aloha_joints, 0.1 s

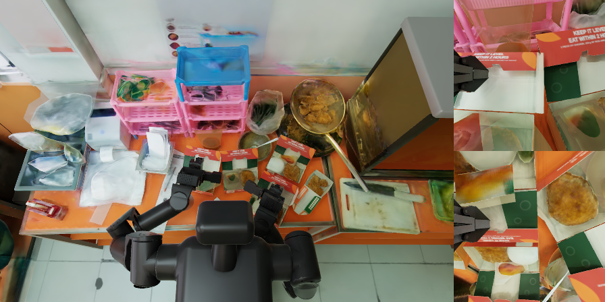R joints 16 -13 27 -130 115 55 87, 335 -237 79, 52 -28 -81, 72 -37 59, 0. L joints -17 38 -53 -123 -66 49 -57, 470 122 98, 72 -14 -68, -67 12 -73, 0. Camera -33 -9 1300, 42 0 -91, 1 -100 0
[-0.305, 0.663, -0.929, -2.155, -1.145, 0.862, -0.994, 0.00, 0.288, -0.231, 0.474, -2.276, 2.006, 0.955, 1.527, 0.00]

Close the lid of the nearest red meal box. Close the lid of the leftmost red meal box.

[-0.289, 0.688, -0.903, -2.134, -1.095, 0.833, -0.947, 0.00, 0.245, -0.233, 0.522, -2.224, 2.014, 1.011, 1.532, 0.00]
